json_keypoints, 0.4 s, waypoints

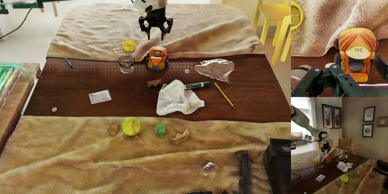R 645 357 125, 1 15 -99, 100 -8 -1, 54. Camera 661 -840 834, -4 75 -66, 100 5 0
{"arm": {"points": [644.4, 338.6, 243.4, 608.3, 359.6, 125.0, 682.1, 353.4, 124.6]}}

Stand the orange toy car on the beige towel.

{"arm": {"points": [655.8, 331.7, 222.0, 601.8, 337.0, 102.0, 709.8, 325.8, 102.0]}}
